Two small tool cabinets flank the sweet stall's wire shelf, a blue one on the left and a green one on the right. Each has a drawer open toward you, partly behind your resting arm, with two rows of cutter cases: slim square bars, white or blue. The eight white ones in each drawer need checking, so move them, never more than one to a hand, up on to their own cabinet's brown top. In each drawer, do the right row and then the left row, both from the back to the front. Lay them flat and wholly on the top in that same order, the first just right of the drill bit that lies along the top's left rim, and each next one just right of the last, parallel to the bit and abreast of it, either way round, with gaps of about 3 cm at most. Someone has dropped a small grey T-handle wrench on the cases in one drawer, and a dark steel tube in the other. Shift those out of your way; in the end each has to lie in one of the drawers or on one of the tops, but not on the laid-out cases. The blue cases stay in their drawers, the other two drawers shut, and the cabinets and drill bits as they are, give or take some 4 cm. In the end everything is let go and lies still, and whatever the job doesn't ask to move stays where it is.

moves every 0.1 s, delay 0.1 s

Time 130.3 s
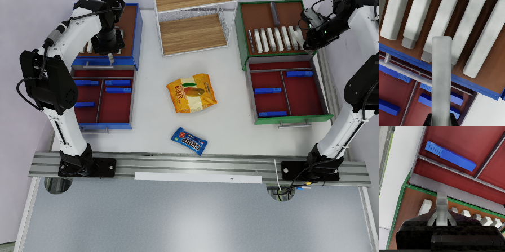C569 R609686402484595525410497456015 L425686393475595521592517535016

R524492526502520497490 L526487534504520495490
R525493527502522497490 L528489535504522495490
R525494526501524497490 L528490532503524496490
R524494527502522497490 L527490532503523496490
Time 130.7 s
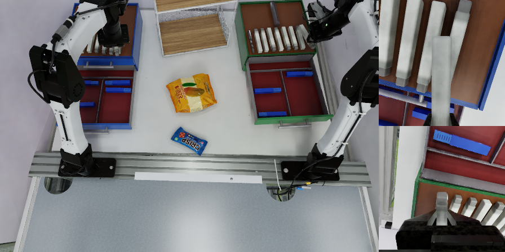C569 R614686410489595528404497473015 L430686402481595525597515518016

R523496524502520497490 L526492529503521496490
R518506512500514498490 L519501518502515496490
R515511507501510497490 L515507511503510496490
R512509504502506497490 L512504508504506496490
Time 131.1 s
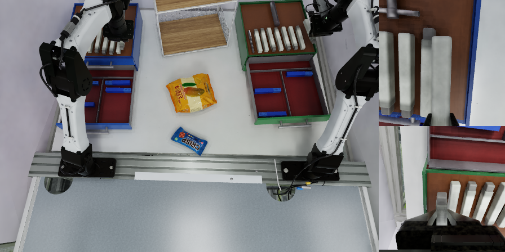C569 R617687417493596529401497488015 L434688409485595527599515502016

R509511504502504497490 L510506508505504495490
R508508505504503497490 L510502510506503495490
R507506507505503497490 L509501511507503495490
R507505506505503496490 L509498511507503495490
